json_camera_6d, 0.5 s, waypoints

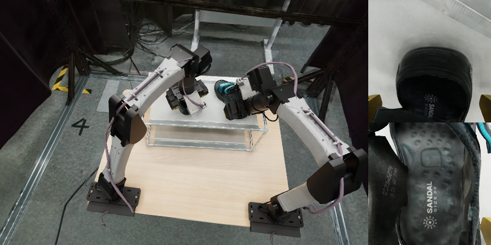R 215 -52 846, -22 9 97, 93 -28 24, 93. L 14 -84 856, 5 42 91, -90 41 -14, 93. Camera 904, 3 -53 -85
{"right": {"position": [0.215, -0.052, 0.846], "rotation": [-0.297, -0.954, 0.024, 0.929, -0.284, 0.236], "gripper": 0.093}, "left": {"position": [0.014, -0.084, 0.856], "rotation": [0.432, 0.809, -0.398, -0.900, 0.413, -0.139], "gripper": 0.093}}

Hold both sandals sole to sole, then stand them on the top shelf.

{"right": {"position": [0.226, -0.051, 0.810], "rotation": [-0.294, -0.955, 0.029, 0.932, -0.280, 0.229], "gripper": 0.094}, "left": {"position": [0.016, -0.096, 0.817], "rotation": [0.443, 0.816, -0.372, -0.890, 0.450, -0.073], "gripper": 0.094}}
